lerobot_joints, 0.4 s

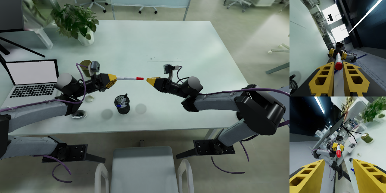R joints 41 95 39 72 -33 59, 266 -44 276, 25 94 22, 66 0 -75, 59. L joints -29 80 33 57 43 -74, 277 119 283, 30 -94 12, -40 -1 92, 15. Camera -84 6 728, 50 -4 -86, -4 -100 3
{"right_j1.pos": 41.5, "right_j2.pos": 95.3, "right_j3.pos": 38.8, "right_j4.pos": 71.7, "right_j5.pos": -32.6, "right_j6.pos": 58.9, "right_grip.pos": 64, "left_j1.pos": -28.9, "left_j2.pos": 80.2, "left_j3.pos": 33.2, "left_j4.pos": 56.9, "left_j5.pos": 42.9, "left_j6.pos": -74.1, "left_grip.pos": 16}

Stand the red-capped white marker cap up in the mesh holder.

{"right_j1.pos": 41.6, "right_j2.pos": 94.5, "right_j3.pos": 38.8, "right_j4.pos": 72.1, "right_j5.pos": -32.4, "right_j6.pos": 58.6, "right_grip.pos": 65, "left_j1.pos": -28.9, "left_j2.pos": 79.4, "left_j3.pos": 33.4, "left_j4.pos": 57.5, "left_j5.pos": 42.0, "left_j6.pos": -73.6, "left_grip.pos": 0}
